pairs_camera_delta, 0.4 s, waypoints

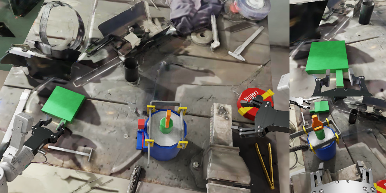R 247 50 659, -73 -7 68, 46 -79 41, 71. L -301 92 868, 34 -53 77, 92 34 -18, 41. Camera 879, 0 -46 -89

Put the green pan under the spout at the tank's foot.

R: position x=+0 y=+0 z=+0 rotation rx=+0.0 ry=+0.0 rz=-0.1 | L: position x=+7 y=+10 z=+53 rotation rx=+0.8 ry=+0.4 rz=-0.6 grip=-1
